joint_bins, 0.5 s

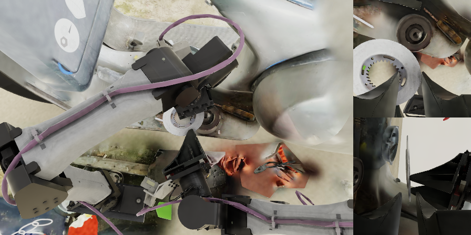R joints 93 68 17 36 63 -86, 156 12 172, 87 48 -12, 2 21 98, 20. L joints -47 87 83 -67 -18 -70, 231 7 186, 43 -2 -90, 38 -90 20, 31. Camera -14 -10 736, 36 10 -93, 13 -99 -6

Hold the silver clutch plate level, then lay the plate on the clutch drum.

128 128 127 129 127 127 56 128 128 128 128 129 128 0
